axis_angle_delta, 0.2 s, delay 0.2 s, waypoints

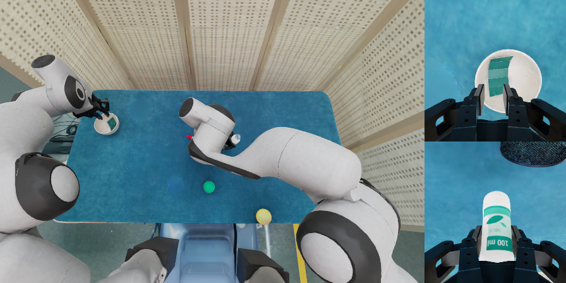R 559 -51 128, 6 -54 -84, 100 7 2, 34. L 606 568 137, -1 0 -100, -56 83 0, 24. Camera 249 7 894, 36 4 -93, 13 -99 1

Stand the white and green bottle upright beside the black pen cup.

right position: 1.2 -6.7 -5.1; rotation: -0.82 0.00 0.58 12.6; gripper: 0.0
left position: 0.0 0.0 0.0; rotation: -0.06 0.20 -0.98 0.3; gripper: 2.4
